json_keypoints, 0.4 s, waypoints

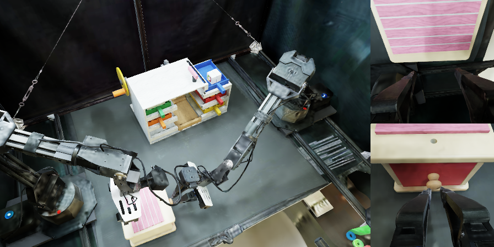R -156 126 62, 8 82 -56, 100 -9 2, 11. L -151 285 161, 0 19 -98, -100 5 1, 58. Camera -447 227 889, 54 -25 -80, -43 -90 0
{"right": {"points": [-165.9, 26.7, 129.2, -171.7, 127.0, 61.7, -140.4, 124.2, 62.2]}, "left": {"points": [-151.4, 262.3, 279.0, -190.2, 286.7, 161.4, -112.0, 282.8, 160.9]}}

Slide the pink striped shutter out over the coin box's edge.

{"right": {"points": [-168.5, -22.9, 149.5, -181.6, 83.8, 91.3, -135.5, 79.5, 91.4]}, "left": {"points": [-152.5, 263.8, 273.6, -190.2, 291.1, 156.0, -110.5, 286.8, 156.6]}}
